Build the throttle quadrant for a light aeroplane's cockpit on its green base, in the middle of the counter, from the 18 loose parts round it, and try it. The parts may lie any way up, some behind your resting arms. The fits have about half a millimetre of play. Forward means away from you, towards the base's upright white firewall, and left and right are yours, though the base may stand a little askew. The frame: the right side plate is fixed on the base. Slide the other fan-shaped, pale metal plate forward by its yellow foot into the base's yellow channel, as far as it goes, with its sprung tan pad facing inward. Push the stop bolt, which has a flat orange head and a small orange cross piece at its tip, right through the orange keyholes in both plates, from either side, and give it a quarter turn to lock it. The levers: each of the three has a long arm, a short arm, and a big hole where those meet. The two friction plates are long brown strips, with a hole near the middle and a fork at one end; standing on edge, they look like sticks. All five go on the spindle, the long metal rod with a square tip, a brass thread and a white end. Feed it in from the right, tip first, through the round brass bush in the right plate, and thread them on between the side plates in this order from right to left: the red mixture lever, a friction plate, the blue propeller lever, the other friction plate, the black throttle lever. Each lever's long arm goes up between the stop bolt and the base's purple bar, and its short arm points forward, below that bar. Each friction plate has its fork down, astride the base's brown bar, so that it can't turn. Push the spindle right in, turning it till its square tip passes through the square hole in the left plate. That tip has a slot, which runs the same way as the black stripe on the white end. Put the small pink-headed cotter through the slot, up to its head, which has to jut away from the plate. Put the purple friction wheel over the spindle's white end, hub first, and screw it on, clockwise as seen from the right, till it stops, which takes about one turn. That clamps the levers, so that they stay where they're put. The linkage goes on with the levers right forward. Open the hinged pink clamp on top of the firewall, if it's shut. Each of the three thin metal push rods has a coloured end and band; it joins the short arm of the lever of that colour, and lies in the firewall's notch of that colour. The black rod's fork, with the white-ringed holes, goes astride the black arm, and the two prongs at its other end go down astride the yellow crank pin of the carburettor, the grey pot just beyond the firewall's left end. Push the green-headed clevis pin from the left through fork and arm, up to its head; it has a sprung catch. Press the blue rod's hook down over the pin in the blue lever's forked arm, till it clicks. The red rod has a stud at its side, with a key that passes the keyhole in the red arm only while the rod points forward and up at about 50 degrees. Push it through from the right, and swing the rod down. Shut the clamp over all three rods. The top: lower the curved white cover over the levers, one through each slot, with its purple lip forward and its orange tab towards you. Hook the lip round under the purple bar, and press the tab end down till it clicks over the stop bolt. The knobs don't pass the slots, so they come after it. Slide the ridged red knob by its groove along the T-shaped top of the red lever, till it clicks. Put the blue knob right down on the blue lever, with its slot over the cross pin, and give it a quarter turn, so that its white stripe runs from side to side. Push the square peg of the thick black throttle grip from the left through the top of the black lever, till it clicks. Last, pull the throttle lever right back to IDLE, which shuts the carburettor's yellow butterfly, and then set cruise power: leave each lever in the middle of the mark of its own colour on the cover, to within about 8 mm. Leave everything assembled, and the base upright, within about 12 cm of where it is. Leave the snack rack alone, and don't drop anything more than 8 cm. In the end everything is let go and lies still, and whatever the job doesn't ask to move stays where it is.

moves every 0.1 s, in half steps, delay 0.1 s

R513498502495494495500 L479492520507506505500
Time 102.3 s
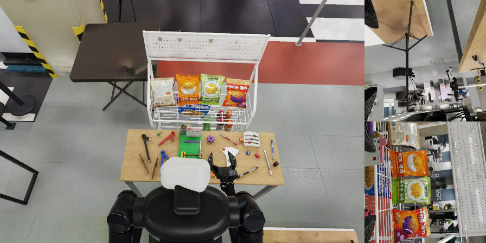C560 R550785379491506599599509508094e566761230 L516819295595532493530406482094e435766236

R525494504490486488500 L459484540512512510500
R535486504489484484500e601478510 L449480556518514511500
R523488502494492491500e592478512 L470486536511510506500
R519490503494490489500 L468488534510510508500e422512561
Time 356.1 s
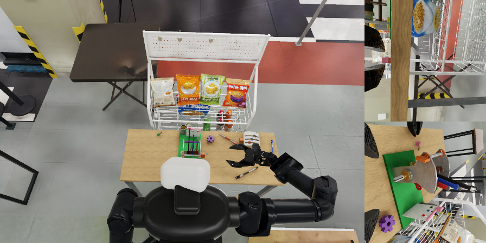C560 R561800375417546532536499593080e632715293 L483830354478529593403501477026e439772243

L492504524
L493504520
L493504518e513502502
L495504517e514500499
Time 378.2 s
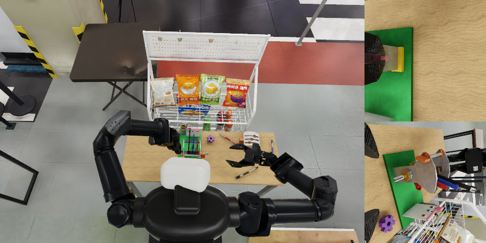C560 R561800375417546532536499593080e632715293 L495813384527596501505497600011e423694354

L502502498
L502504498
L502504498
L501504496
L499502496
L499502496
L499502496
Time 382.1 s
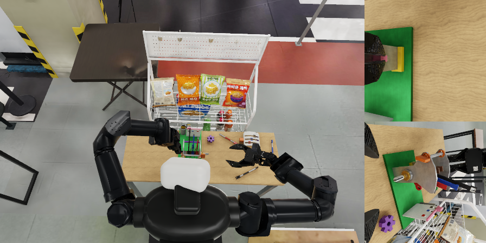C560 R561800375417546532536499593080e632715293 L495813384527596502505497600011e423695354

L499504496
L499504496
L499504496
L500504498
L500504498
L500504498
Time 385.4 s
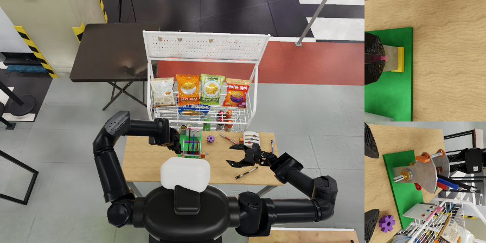C560 R561800375417546532536499593080e632715293 L495813384527596501505497600011e422696354

L501502496
L501502494
L499502494
L497502494
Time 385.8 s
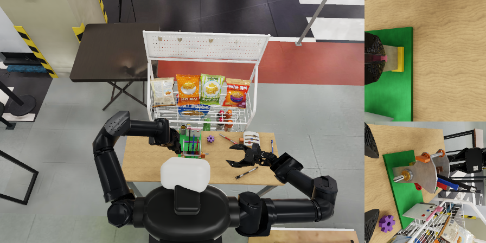C560 R561800375417546532536499593080e632715293 L495813384527596502505497600011e422696354

L497502496
L500502500
hold
hold
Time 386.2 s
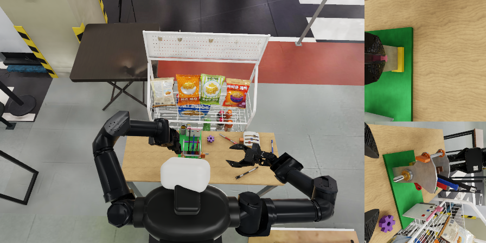C560 R561800375417546532536499593080e632715293 L495813384527596502505497600011e422696354

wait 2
L500504498
L498504498
L498504498
L498504498
L498504498
L498504498
L500504498
L500504498
L498504498
L498504498
R493510516497494486500 L500504498500500500514
R486522533495490472500 L498504498500500500510
R474512547499488472500 L486480499500498500508
R474514546497488470500 L474452503
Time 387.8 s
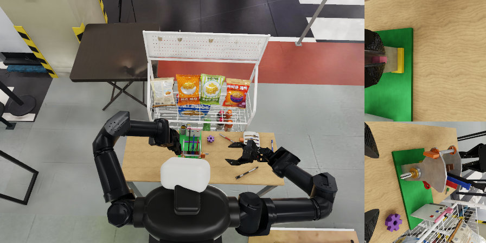C560 R560804379423558527531497595080e631716296 L495813383528596501505497600018e421695354

R478518545497488470495 L472446505498494498500
R476514547498488470495 L478456504494490499500
R480518544496488468495 L480474502486482499500
R476514545497488470500 L487484505481474497500
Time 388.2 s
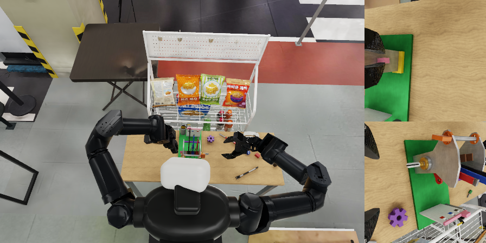C560 R557810388438576519522495597077e628719307 L490805382528596498499502600020e417691351

R478516547497488470500 L487492505479470498500
R482520546496488468500 L490496500477472496500
R482520544496490468500 L488498502477470496500
R483522542496490468500 L488498502477470498500
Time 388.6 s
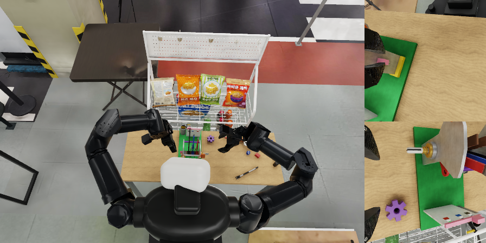C560 R552814397456589511512494599075e620722322 L488803382532594489479518596020e416692351

R484522544496490468495 L490496500477470498500
R484524544494490469495 L490496500477470496500
R486524543494490469494 L490498500477470496500
R490524545496490466500e413488571 L486498503477470498500
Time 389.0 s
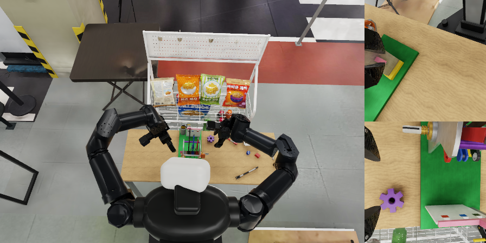C560 R549819405477597505503496600071e606723338 L486802382537591480460535585020e416695352

R490524545496490466500e404490566 L488498500475472498500
R492522546496490466500 L488500500475470496500
R499514529498496480500 L487500498477470496507
R504504511 L486500499477470498507
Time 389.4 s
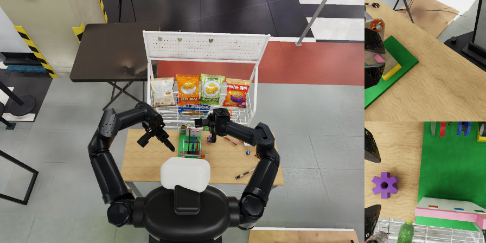C560 R545823413498600501494499600069e588722351 L484802382545585473445550567020e416698353

R509500502 L488498500475470498510
L486500501475470498507
L487500498477470498510
L486500499477472498507
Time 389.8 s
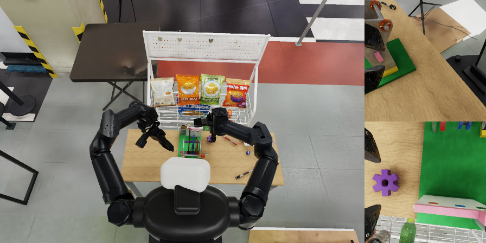C560 R546824414500600501495499600069e586722351 L482801381553579469434561544030e416702353

L486500501475472496510
L488500500475470496507
L487500498477470498510
L484500499477470498507
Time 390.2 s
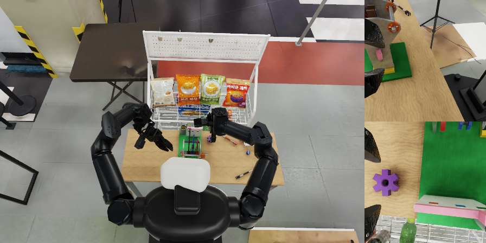C560 R546824414500600501495499600069e586722351 L480801381561572468429568518040e416707353

L484500499475470498510
L484500499475470498507e500512500
L486500499477470498510
L484500499477472498507
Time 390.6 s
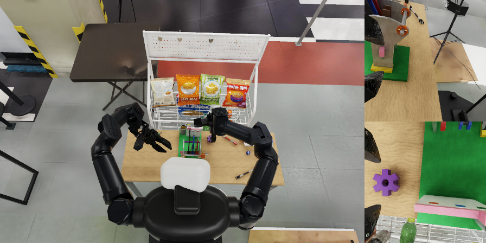C560 R546824414500600501495499600069e586722351 L478801381570565470430571490050e415710352

L484498501475472498510
L484502499475472498507
L485502497475472498510
L483500497475470498507
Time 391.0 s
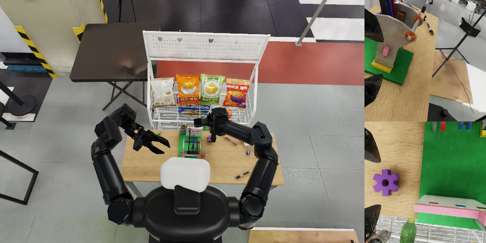C560 R546824414500600501495499600069e586722351 L476800381578558476438567460061e412712351

L483500495475470498510
L483498497477472498507
L483498497477472498510
L486498499477472498507
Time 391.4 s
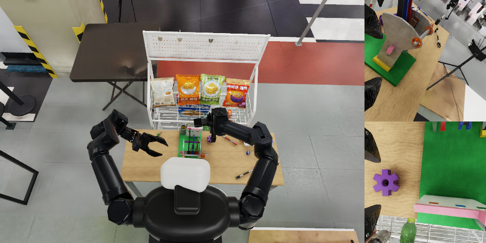C560 R546824414500600501495499600069e586722351 L474800381583553482449560439069e409712350

L486498499475472496509
L486498499475472496507
L483498497475472498505
L485496497477470498500e470478483
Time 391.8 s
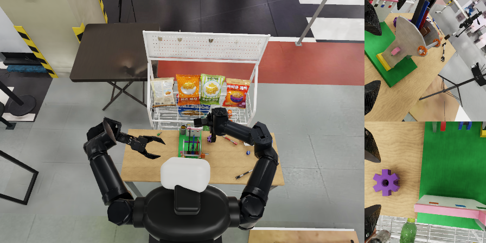C560 R546824414500600501495499600069e586722351 L471800381587549491465549420078e406710348

L487494498477470496500e468478480
L489492498477472494500
L490494500477472496500
L487496498477470498500
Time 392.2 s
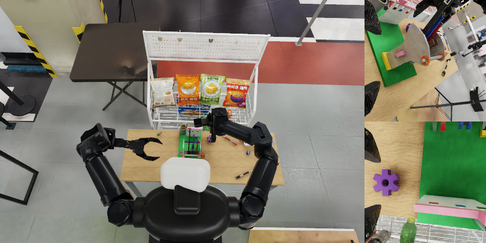C560 R546824414500600501495499600069e586722351 L468800381589546502485534407080e401706345

L487494498477472496500
L487494498477472496500
L488496500477470496500
L490494500477470496500
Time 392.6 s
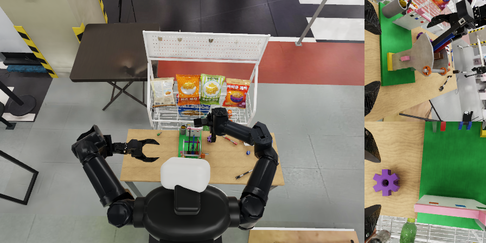C560 R546824414500600501495499600069e586722351 L466800380588545515509515402080e399701343

L488494500477472496500
L490492500477472496500
L494494501487484498500e485482486
L498494500e490492490
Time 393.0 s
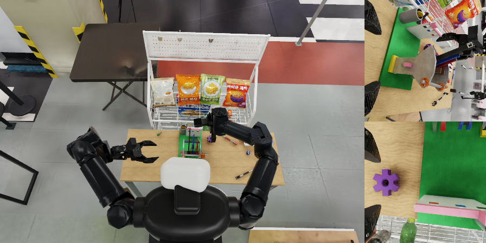C560 R546824414500600501495499600069e586722351 L463800380585547523525501403080e397697341

L501492504
L503494504
L502494502
L502494502
L501494504
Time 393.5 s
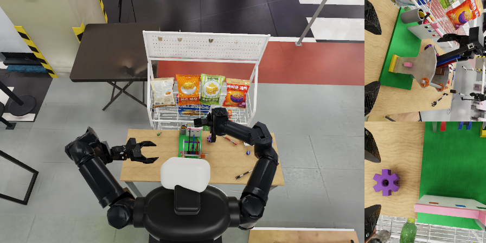C560 R546824414500600501495499600069e586722351 L463800379585547523526500403080e396697340

L501496504
L501496504
L501496504
L501496504
L501496504
L500496502
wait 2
R502514500
R502526500
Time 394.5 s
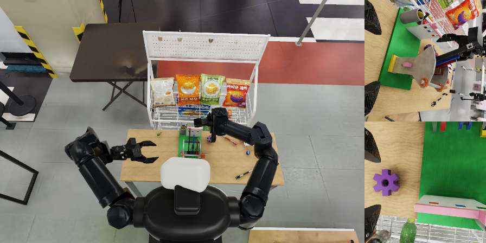C560 R546824414500600501495499600069e586722351 L463800380585547523526500403080e396697340

R499530496498500502500
R497524496
R500518498
R496516499
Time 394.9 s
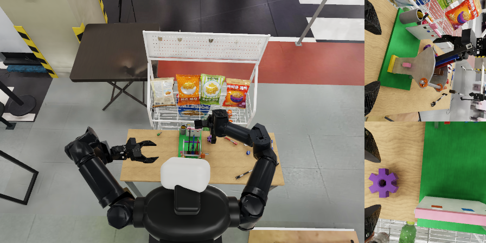C560 R547829414500600501495499600069e586725351 L463799380585547523526501403080e396697340

R496516499
R496510499
R498510500
R496514501
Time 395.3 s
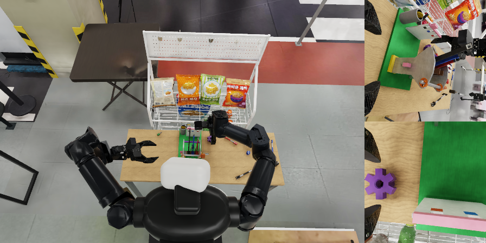C560 R547831414500600501495499600069e585726351 L463799380585547523526501403080e396697340

R496510499
R496504499
R496500501500500500460
R496500501500500500460
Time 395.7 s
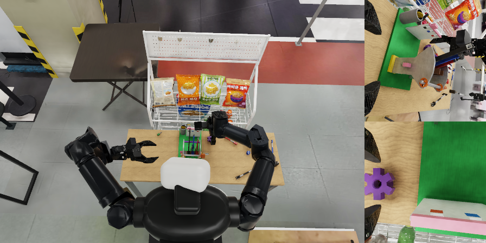C560 R547833414500600501495499600066e585727351 L463799380585547523526501403080e396697340

R498500500500500500460
R498500500500500500460
R498500500500500500460
R498500500498500500460
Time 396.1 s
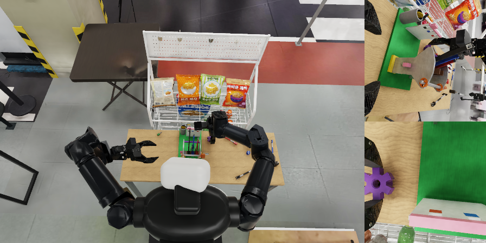C560 R546833414500600501495499600050e584727351 L463799380585547523526501403080e396697340

hold
hold
hold
hold
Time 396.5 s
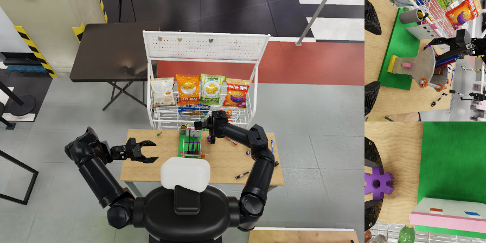C560 R546833414500600500495500600050e585726351 L463799380585547523526501403080e396697340

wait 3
R500470500
R500440500
R500430498499502508490
R496438489497504517490
R500450478495508525490
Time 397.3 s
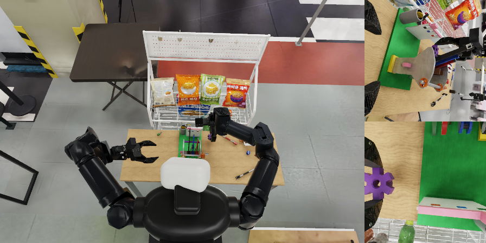C560 R546822413496600498496501600050e589722350 L463799380585547523526501403080e396697340

R495456472494510532490
R499462472492510534490
R497466472492510534490
R499472474492510534490
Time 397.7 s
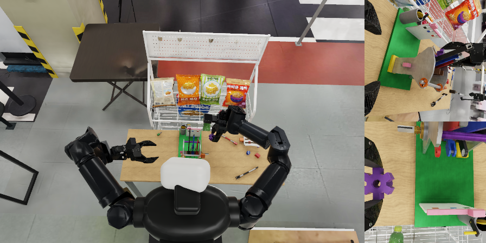C560 R546813407473596494502507600050e601720343 L463799380585547523526501403080e396697340

R497478474492510534490
R499486474490512534490
R502492477490512534490
R507498480490512532490
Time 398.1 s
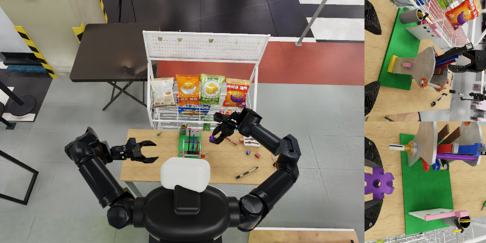C560 R545809401445583490507516598050e610723334 L463799380585547523526501403080e396697340

R507500480492512532490
R505502481492512532490
R507502480490512532490
R505502481490512532490
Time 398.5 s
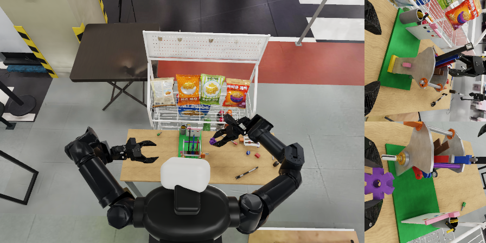C560 R544808397428569490510524597050e614727329 L463799380585547523526501403080e396697340

R507504480490512532490
R506506479490512532490
R509508480490512532490
R506514477490512532490
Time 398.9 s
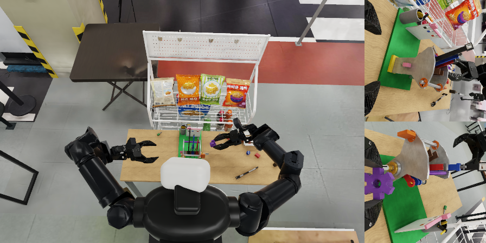C560 R544807393412548492510533594050e614734325 L463799380585547523526501403080e396697340

R504520475490512532490
R505526471490512532490e480546490
R505530473490512532490e474550491
R507536470491510526490
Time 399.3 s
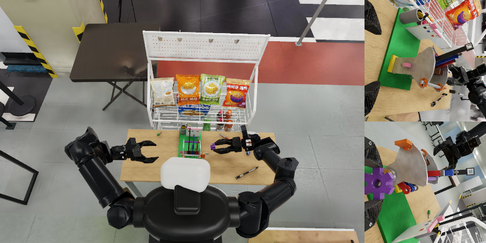C560 R545810387402520498507543590050e610744322 L463799380585547523526501403080e396697340

R505532475491508520490
R505522483495508515490
R502516491496506511490
R499512492498504509490
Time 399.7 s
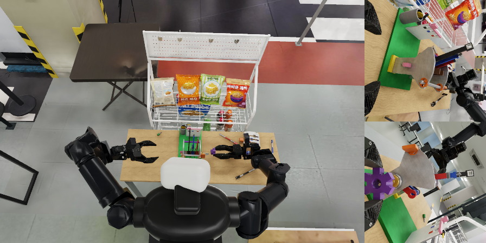C560 R545815383400508502505548588050e605752321 L463799380585547523526501403080e396697340

R493506497499504508490
R491508494497502507490
R489508496497502507490
R491506496497504507490
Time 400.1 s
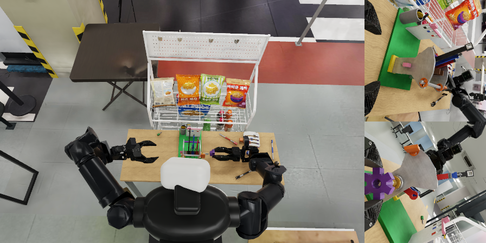C560 R543816382400502503504549587050e602756320 L463799380585547523526501403080e396697340

R495504497
hold
hold
hold
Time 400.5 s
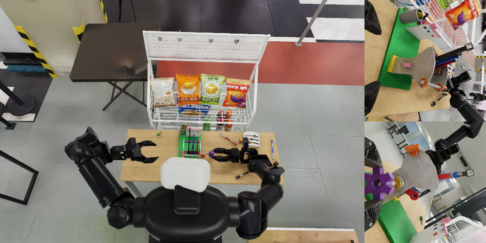C560 R542817381400500505504550586050e601757320 L463799380585547523526501403080e396697340

R496500501
R494502499500502498490
R498502498
R499500496
R499502496
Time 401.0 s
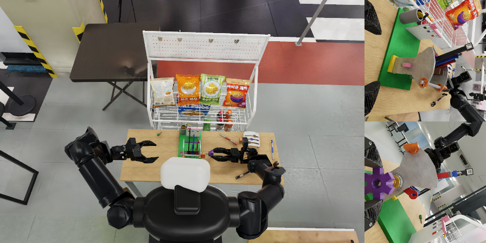C560 R542817382400501506506550586050e602757319 L463799380585547523526501403080e396697340

R499502496
R502502498
R502504498
R502504498
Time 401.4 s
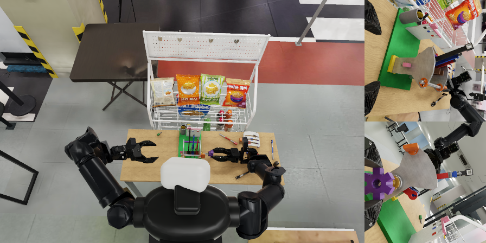C560 R541817382400501506506550586050e602757319 L463799380585547523526501403080e396697340

R499502496
R499502496
hold
hold
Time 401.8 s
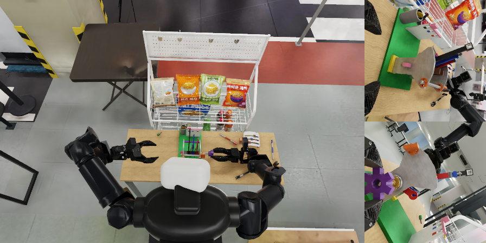C560 R541817382400501506505550586050e602757319 L463799380585547523526501403080e396697340

hold
hold
R499504496
R499504496
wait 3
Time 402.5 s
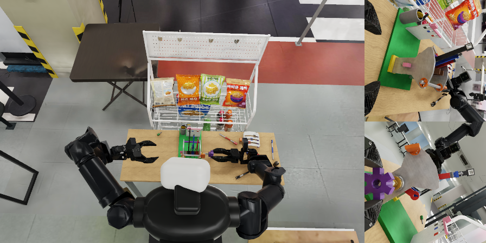C560 R542817381400501506505550586050e602757319 L463799380585547523526501403080e396697340

hold
R500500502
R501498504
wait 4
R494498501
R488498500
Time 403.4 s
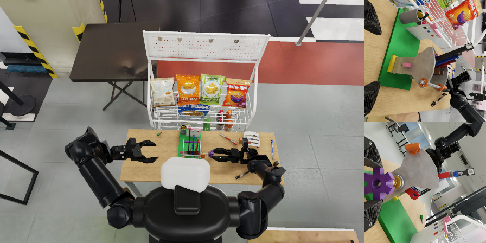C560 R541817381400501506506550586050e602757319 L463799380585547523526501403080e396697340

R488500500
R490500500
R486500501
R488498500
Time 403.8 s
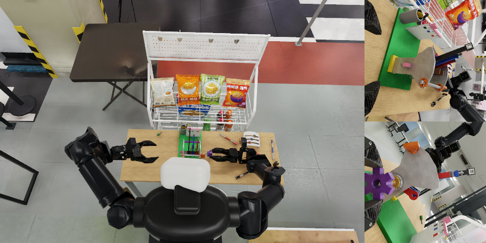C560 R539817381400501506506550586050e602757319 L463799380585547523526501403080e396697340

R490498502
R488500502
R490500500
R490500500
